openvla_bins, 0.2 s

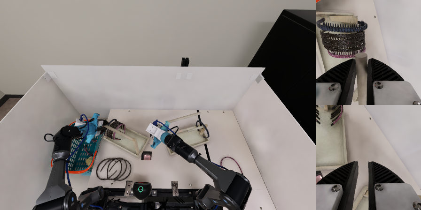R -24 154 795, -42 -7 90, 52 -83 18, 15. L -315 125 776, 31 -3 95, 32 -94 -13, 17. Camera 923, 1 -64 -77

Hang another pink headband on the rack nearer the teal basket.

139 135 126 121 134 126 43 128 128 128 128 128 128 0
